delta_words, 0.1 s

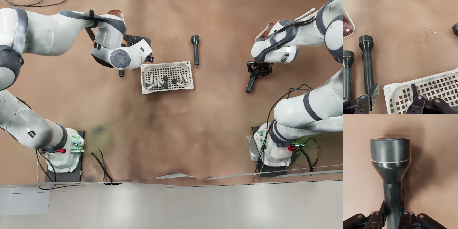R 450 1086 581, -7 98 -18, 93 0 -38, 22. L -153 957 622, 11 83 55, 98 -1 -17, 55. Camera 1112, -1 95 31, 100 1 0

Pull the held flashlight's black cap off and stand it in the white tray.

R left 2 up 1 away 1 tipnear 1 close 22 L right 27 up 21 near 7 tipaway 4 cw 1 close 1
